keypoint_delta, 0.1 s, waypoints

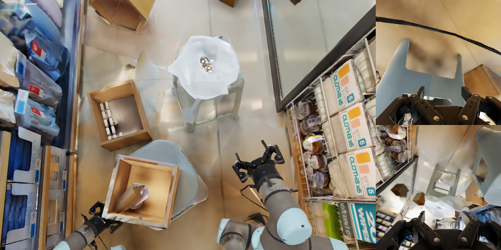R 202 873 146, -16 66 73, -88 25 -41, 88. L -322 1297 -55, 46 72 53, -78 4 62, 87. Camera 1541, 0 97 25, 100 0 0

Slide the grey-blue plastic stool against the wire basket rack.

R484417486498481511500490514 L498546523559485498515492457
